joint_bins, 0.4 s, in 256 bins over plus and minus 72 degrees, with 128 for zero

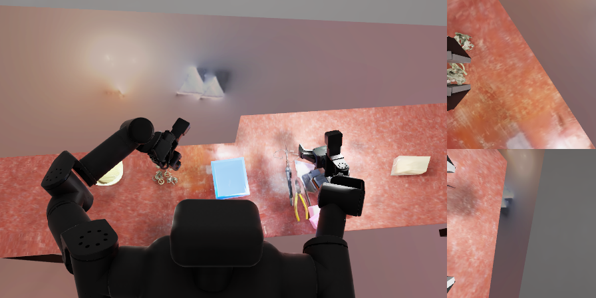R joints 7 -10 -15 -114 8 44 36, 470 -329 139, 80 21 -57, 27 -96 2, 107. L joints -48 40 -63 -86 110 73 54, 380 182 65, 3 -1 -100, -44 -90 0, 27. Camera 1 -10 1259, 35 0 -94, 4 -100 1

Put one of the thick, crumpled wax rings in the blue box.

128 128 128 128 128 128 128 255 155 150 136 90 140 83 150 40
